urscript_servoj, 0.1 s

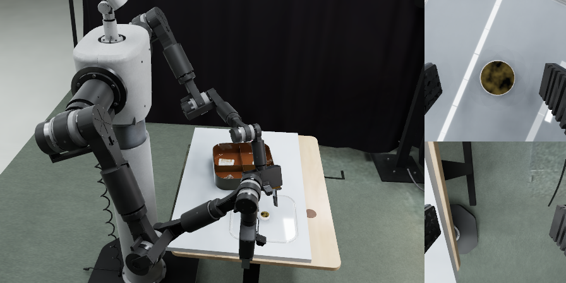R joints -69 75 100 -107 13 130 -6, 485 -425 138, 0 1 -100, -1 -100 -1, 80. L joints -122 -112 152 -60 -19 67 0, 550 -119 62, 19 -41 -89, -90 -44 1, 71. Camera 475 -1313 1159, -9 82 -56, 99 11 0
servoj([-1.1972, 1.3135, 1.7509, -1.8638, 0.2333, 2.2730, -0.0966]) # right
rq_move(0) # right
servoj([-2.1313, -1.9542, 2.6494, -1.0521, -0.3349, 1.1717, 0.0045]) # left
rq_move(30) # left

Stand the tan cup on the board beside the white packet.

servoj([-2.1369, -1.9675, 2.6504, -1.0274, -0.3375, 1.1622, 0.0119]) # left
rq_move(34) # left
